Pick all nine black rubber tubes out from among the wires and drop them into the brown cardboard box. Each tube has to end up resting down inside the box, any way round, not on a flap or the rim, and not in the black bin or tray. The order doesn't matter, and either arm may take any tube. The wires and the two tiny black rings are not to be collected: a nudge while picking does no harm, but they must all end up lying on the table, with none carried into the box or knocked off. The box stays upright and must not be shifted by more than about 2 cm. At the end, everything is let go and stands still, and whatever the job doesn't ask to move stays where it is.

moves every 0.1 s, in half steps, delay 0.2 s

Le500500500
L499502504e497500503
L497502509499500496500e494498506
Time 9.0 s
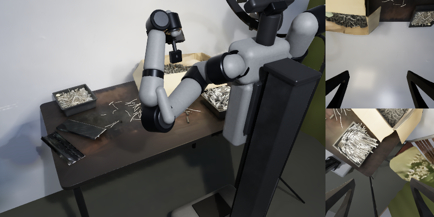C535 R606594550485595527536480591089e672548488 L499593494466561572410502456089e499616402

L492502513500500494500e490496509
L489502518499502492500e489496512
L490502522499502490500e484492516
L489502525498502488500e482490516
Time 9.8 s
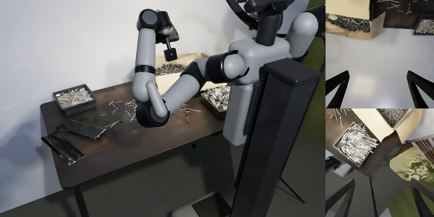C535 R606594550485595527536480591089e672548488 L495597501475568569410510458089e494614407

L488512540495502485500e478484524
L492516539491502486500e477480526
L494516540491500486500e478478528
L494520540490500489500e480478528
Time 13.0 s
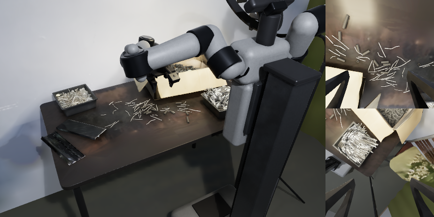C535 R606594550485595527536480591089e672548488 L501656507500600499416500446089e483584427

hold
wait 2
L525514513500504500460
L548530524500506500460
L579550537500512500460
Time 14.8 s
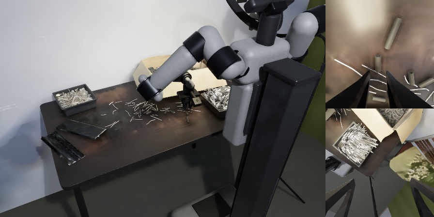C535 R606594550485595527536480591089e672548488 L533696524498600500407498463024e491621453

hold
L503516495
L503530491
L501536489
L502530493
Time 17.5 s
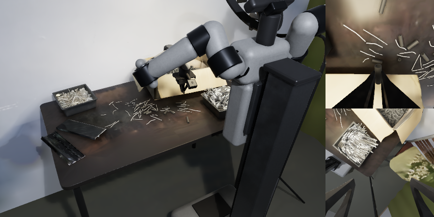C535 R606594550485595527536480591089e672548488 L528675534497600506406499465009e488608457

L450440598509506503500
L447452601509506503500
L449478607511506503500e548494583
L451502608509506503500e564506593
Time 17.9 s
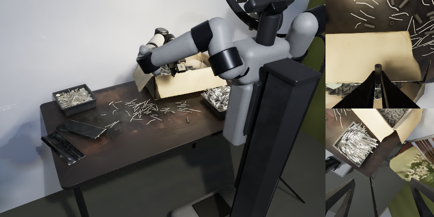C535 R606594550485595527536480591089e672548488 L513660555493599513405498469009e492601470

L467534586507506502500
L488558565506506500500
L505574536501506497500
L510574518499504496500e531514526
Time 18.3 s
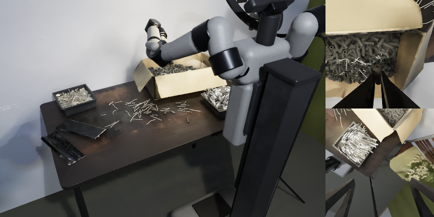C535 R606594550485595527536480591089e672548488 L500659576489597522405496470009e502602486

L509536510501504497517e509488510
L497506505503500501517
L490484508503498501511
L496490506
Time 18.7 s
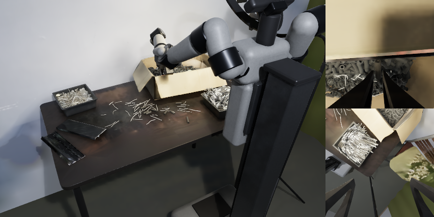C535 R606594550485595527536480591089e672548488 L502673578492597521404498474019e509607492

L499496503
hold
hold
L506472487
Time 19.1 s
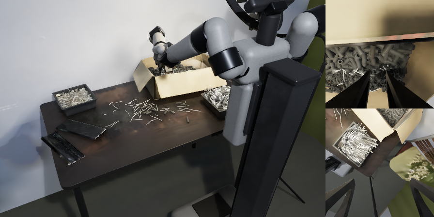C535 R606594550485595527536480591089e672548488 L501672579491597522404497473024e508606491

L514444472497504499500
L518434439494506502500
L521438409490506503500e427438423
L527468388490506501500e428442408
L520488382490504503500
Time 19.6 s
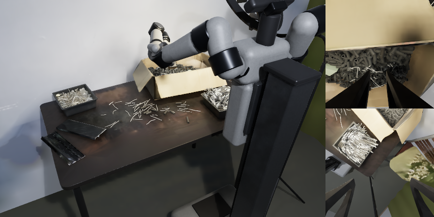C535 R606594550485595527536480591089e672548488 L507663573495598521403500476024e503604486

L530516379490504501500
L539540376487506500500
L540554378487508500500
L541558381489508499500
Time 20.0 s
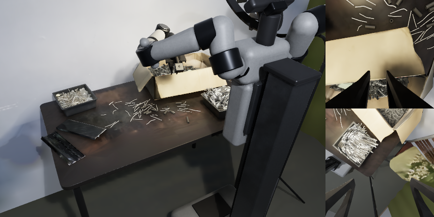C535 R606594550485595527536480591089e672548488 L516659551496599515402499482024e490594469

L541564388489506499500
L542570390489506497500
L540582403491506497500
L537592412491506497500
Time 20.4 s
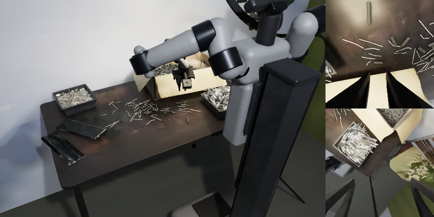C535 R606594550485595527536480591089e672548488 L527672525498600507401498489024e486597454

L524590444492504496500
L516582472494502496500
L506564492e512554498
L506552498e512548498
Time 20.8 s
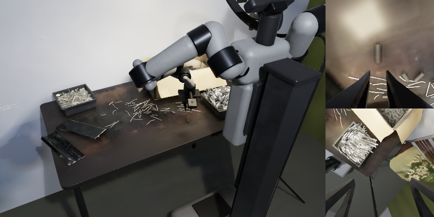C535 R606594550485595527536480591089e672548488 L533689510500600501400500494024e486606448

L502528499
L503514495
hold
hold
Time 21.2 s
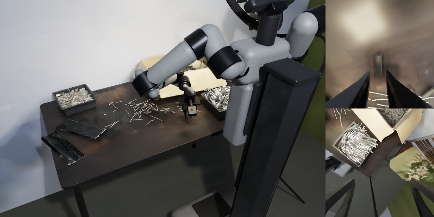C535 R606594550485595527536480591089e672548488 L534698509501600500400501493024e488613447

hold
L496512501
L494524502
L496526501
L503526495
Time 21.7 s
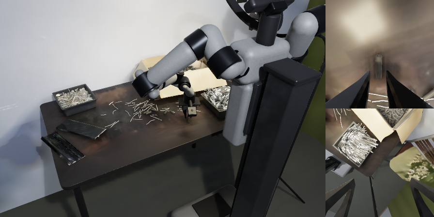C535 R606594550485595527536480591089e672548488 L533699510500600501400500494024e488614448

L505516496
L501508497
L500502500500502500483
L500502500500502500483
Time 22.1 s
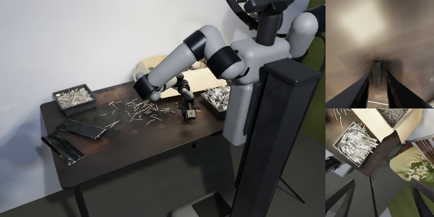C535 R606594550485595527536480591089e672548488 L533703510500600501400500494024e489616448

L500502500500500500493
hold
hold
hold
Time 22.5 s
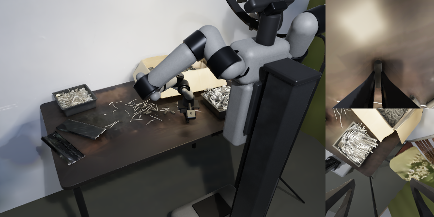C535 R606594550485595527536480591089e672548488 L533703510500600501400500494009e489616448

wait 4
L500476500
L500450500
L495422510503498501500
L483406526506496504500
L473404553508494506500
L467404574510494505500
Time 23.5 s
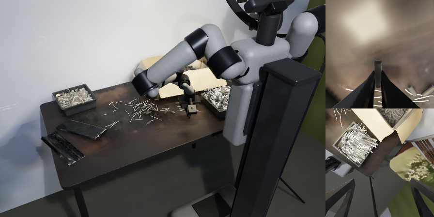C535 R606594550485595527536480591089e672548488 L534694510502600500400502493008e487611448

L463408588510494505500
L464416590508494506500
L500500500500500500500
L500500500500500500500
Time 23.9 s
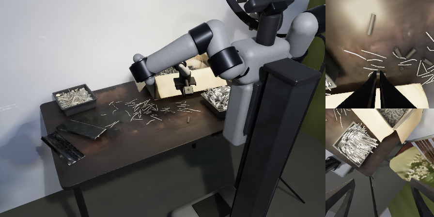C535 R606594550485595527536480591089e672548488 L527675525500600506401500487005e486602452

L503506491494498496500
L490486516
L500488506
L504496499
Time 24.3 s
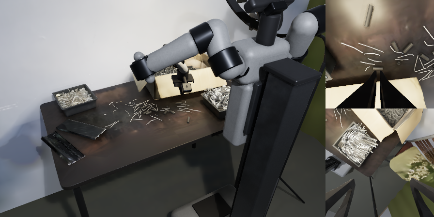C535 R606594550485595527536480591089e672548488 L525674527499600507401500485005e486601454

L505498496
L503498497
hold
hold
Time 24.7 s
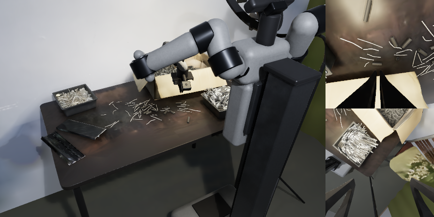C535 R606594550485595527536480591089e672548488 L525673528499600508401500485005e486600455

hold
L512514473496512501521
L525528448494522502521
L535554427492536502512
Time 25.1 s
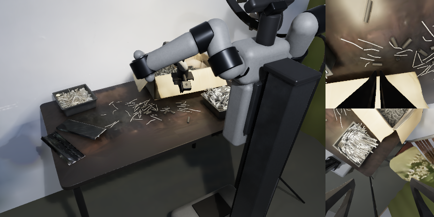C535 R606594550485595527536480591089e672548488 L525673528499600508401500485005e486600455

L535572419492542501500
L529578440493534498500
L518578465495522497500
L509564489497510499500
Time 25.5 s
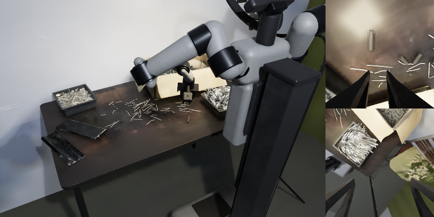C535 R606594550485595527536480591089e672548488 L531682516497600504400497509025e486605452

L506552498
L501528502
L499510503
L499502503
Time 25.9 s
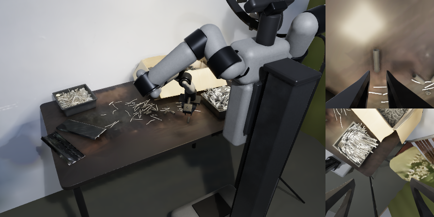C535 R606594550485595527536480591089e672548488 L534695510498600501402498520025e489615451

L497502505
L497502503
hold
hold
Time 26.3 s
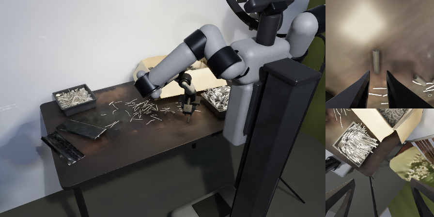C535 R606594550485595527536480591089e672548488 L534696511498600501402498520025e489616451

hold
L503502495
L503504491
L505518488
L505528490
L506532492
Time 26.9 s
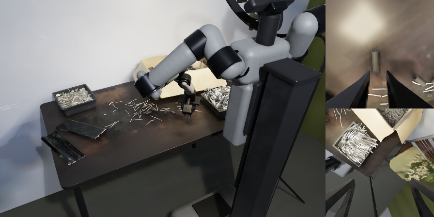C535 R606594550485595527536480591089e672548488 L534697511498600502402497520025e489617451

L506528498
L504518499
L505510496
L502504499499500498482
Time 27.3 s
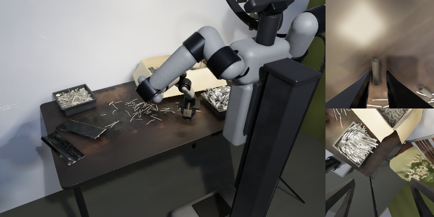C535 R606594550485595527536480591089e672548488 L534702510498600502402498520025e490620450

L500502500500498500482
L502500499500500500493
hold
hold
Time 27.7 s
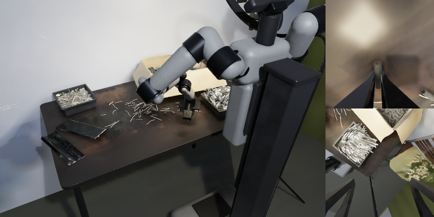C535 R606594550485595527536480591089e672548488 L534703509499600502402498520008e491621450

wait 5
L500476500
L500452500
L494424513503494501500
L480408530508488504500
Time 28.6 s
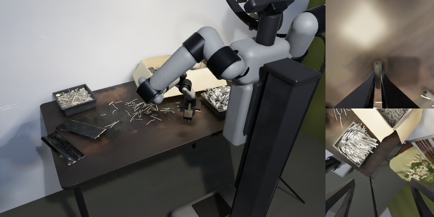C535 R606594550485595527536480591089e672548488 L535703509500600500402499519008e491621450

L469402554509486503500
L462404571509486503500
L456410590509482503500
L454418599511482503500
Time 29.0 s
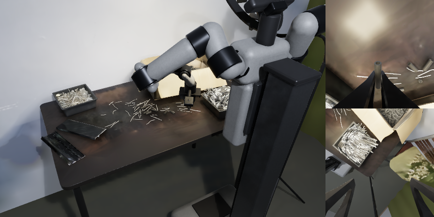C535 R606594550485595527536480591089e672548488 L533684515500600503401500513008e487608452

L459426602511482503500
L459430602509482503500
L459434606511482503500
L459438608511484503500
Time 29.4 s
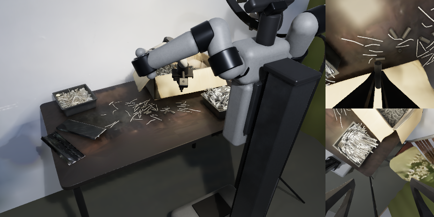C535 R606594550485595527536480591089e672548488 L524669534498600510400498499008e488599461

L459452608509484501500
L461462612508484499500
L461490614509486501500
L466514610509488501500
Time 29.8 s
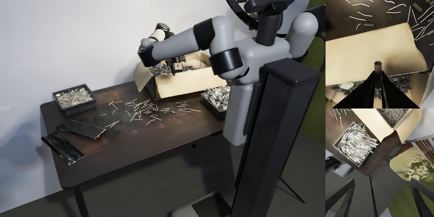C535 R606594550485595527536480591089e672548488 L514658556495599516401498485008e493596473

L486544585507490496500
L500572559504492494500
L505576534501494496500
L507564521e533512525
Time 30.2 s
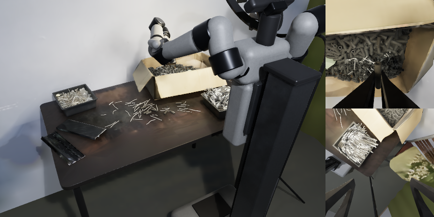C535 R606594550485595527536480591089e672548488 L505660577490597523403496474008e504601488

L508532512501500496520e514494512
L502502508502498499520
L498488507504498501513
L495492504
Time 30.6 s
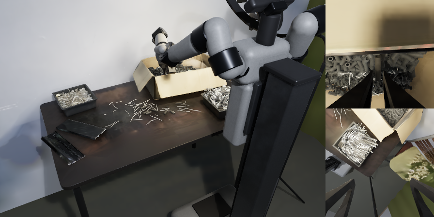C535 R606594550485595527536480591089e672548488 L506673580493597521404499472020e510606493

L494498500
L494500500
hold
hold
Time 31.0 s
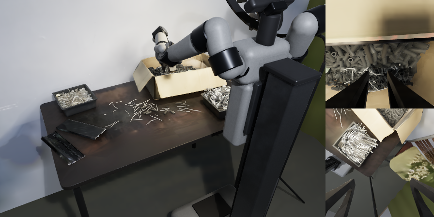C535 R606594550485595527536480591089e672548488 L506671581492597523404499472027e510605492

hold
hold
hold
hold
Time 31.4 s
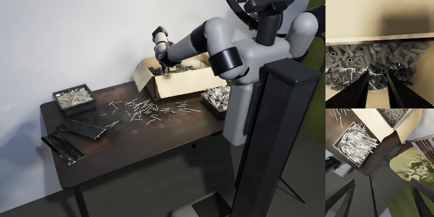C535 R606594550485595527536480591089e672548488 L506671581492597523404499472027e509605492

hold
L499472485497506499500
L500446468496512499500
L493434435492518502500
L490434411490522503500e432440434
L481470382486524502500e431446417
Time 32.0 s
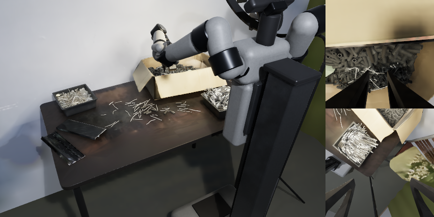C535 R606594550485595527536480591089e672548488 L508666576495598521403500477027e505603488

L476490373488524502500
L484520373487526500500
L493554370484528497500
L497584381482528497500
